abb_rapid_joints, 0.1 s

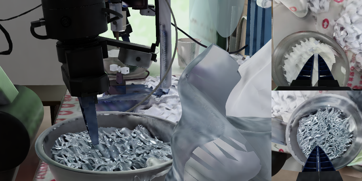R joints 4 -61 24 -116 -45 68 -68, 218 -336 63, 11 3 -99, 20 -98 0, 2. L joints 1 28 -10 -111 -162 -80 -110, 318 282 54, 30 2 -95, 6 -100 0, 12. Camera 248 -945 324, 6 95 -29, 100 -7 -2
T_ROB_R: MoveAbsJ [4.5,-61.5,23.5,-116.5,-45.0,68.5,-68.1], vmax, fine, tool0;
T_ROB_R: g_MoveTo 1.8;
T_ROB_L: MoveAbsJ [1.2,28.0,-10.2,-110.6,-162.3,-79.8,-109.9], vmax, fine, tool0;
T_ROB_L: g_MoveTo 12.1;

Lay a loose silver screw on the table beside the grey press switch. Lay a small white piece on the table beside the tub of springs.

T_ROB_R: MoveAbsJ [5.7,-63.8,21.5,-121.9,-45.9,71.1,-65.3], vmax, fine, tool0;
T_ROB_R: g_MoveTo 0.0;
T_ROB_L: MoveAbsJ [1.7,28.6,-9.5,-116.9,-161.8,-85.1,-111.4], vmax, fine, tool0;
T_ROB_L: g_MoveTo 0.0;
